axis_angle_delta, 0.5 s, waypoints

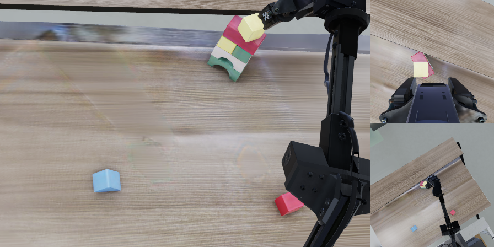R 451 -103 189, 28 6 -96, 34 -94 4, 50. Camera 10 249 779, 40 -26 -88, -13 -96 23

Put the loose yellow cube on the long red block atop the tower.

position: -0.6 -0.2 0.1; rotation: 0.22 0.95 0.20 1.6; gripper: 5.1
